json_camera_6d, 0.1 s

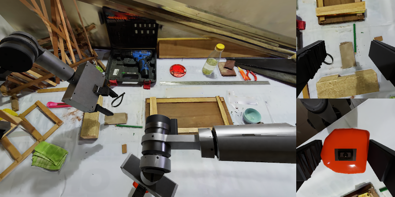R -11 289 447, -8 61 79, -85 -45 27, 67. L -146 21 512, 45 48 75, -10 86 -50, 72. Camera 611, 0 -50 -87
{"right": {"position": [-0.011, 0.289, 0.447], "rotation": [-0.517, 0.651, -0.556, -0.852, -0.451, 0.265], "gripper": 0.067}, "left": {"position": [-0.146, 0.021, 0.512], "rotation": [0.889, -0.149, -0.433, -0.097, 0.863, -0.497], "gripper": 0.072}}

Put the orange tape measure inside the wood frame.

{"right": {"position": [-0.012, 0.288, 0.445], "rotation": [-0.512, 0.653, -0.558, -0.855, -0.448, 0.261], "gripper": 0.061}, "left": {"position": [-0.146, 0.021, 0.512], "rotation": [0.889, -0.149, -0.433, -0.097, 0.863, -0.496], "gripper": 0.072}}
